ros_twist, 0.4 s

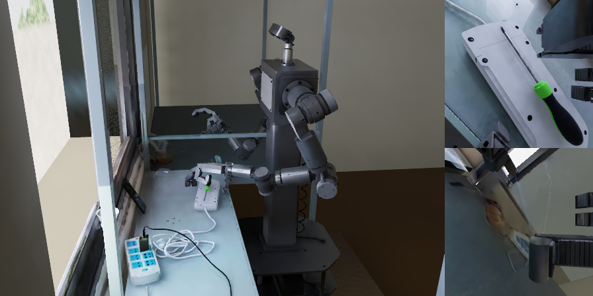R 360 -417 162, 93 3 -36, -15 94 -30, 124, tips -60 -28 152, -103 -169 146, -79 -190 142, -6 -90 64. L 353 111 41, 2 2 -100, 98 -21 1, 121, tips -61 50 146, -91 186 128, -70 214 122, -11 105 33. Camera 469 1838 865, -9 -93 -34, -99 10 0

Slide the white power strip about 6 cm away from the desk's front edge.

right_twist: {linear: {x: 0.000, y: 0.000, z: 0.000}, angular: {x: 0.00, y: 0.00, z: 0.00}}
right_gripper: {position: 0.124}
right_thumb: {thumb_x: 0.000, thumb_y: 0.000, thumb_z: 0.000}
right_index: {index_x: 0.000, index_y: 0.000, index_z: 0.000}
right_middle: {middle_x: 0.000, middle_y: 0.000, middle_z: 0.000}
right_ring: {ring_x: 0.000, ring_y: 0.000, ring_z: 0.000}
left_twist: {linear: {x: 0.002, y: -0.001, z: -0.017}, angular: {x: 0.00, y: 0.01, z: 0.01}}
left_gripper: {position: 0.085}
left_thumb: {thumb_x: 0.007, thumb_y: 0.026, thumb_z: -0.010}
left_index: {index_x: 0.017, index_y: -0.029, index_z: 0.005}
left_middle: {middle_x: 0.048, middle_y: -0.084, middle_z: 0.019}
left_ring: {ring_x: 0.000, ring_y: 0.000, ring_z: 0.000}
